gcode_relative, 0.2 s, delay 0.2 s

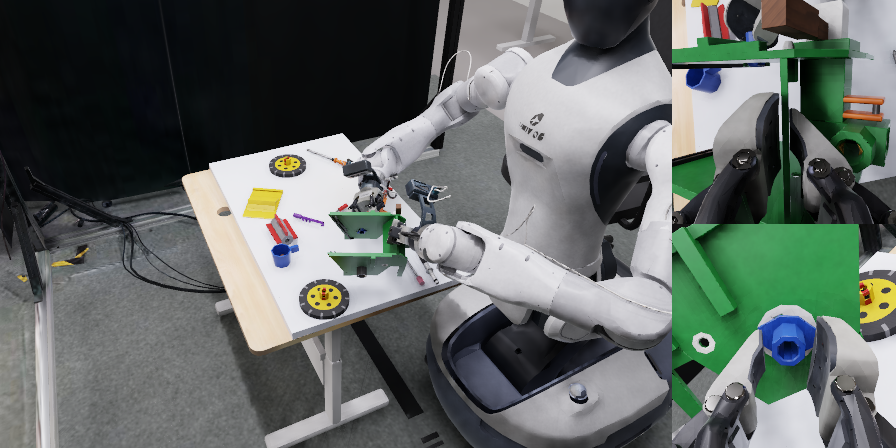R 392 -215 139, 59 80 -5, 71 -56 -43, 27. L 365 -109 180, 3 -88 -47, -87 21 -44, 4. Camera 880 695 971, -32 -71 -63, -91 41 0

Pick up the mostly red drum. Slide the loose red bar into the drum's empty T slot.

T1 G91 G1 X-0.4 Y-18.1 Z-1.0 A-2.2 B0.9 C-1.7 S26.1
T2 G91 G1 X0.0 Y0.0 Z0.0 A0.0 B0.0 C0.0 S0.0
